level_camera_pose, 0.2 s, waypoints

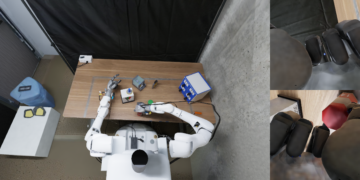R 62 1247 445, 14 95 28, 90 0 -44, 46, tips -61 -138 229, -59 -196 229, -27 -140 130, -8 -146 122, 9 -152 116. L -131 1150 735, 92 -20 34, -22 46 86, 96, tips -74 119 217, -79 234 214, -28 152 127, -8 157 118, 9 162 111. Camera 1314, 1 88 47, 100 -1 0
R515812361514595528590500456046t500500500i500500500m500500500r500500500l500500500 L467788434592480534478546586096t500500500i500500500m500500500r500500500l500500500

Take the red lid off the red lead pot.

R515810361514595528590500456000
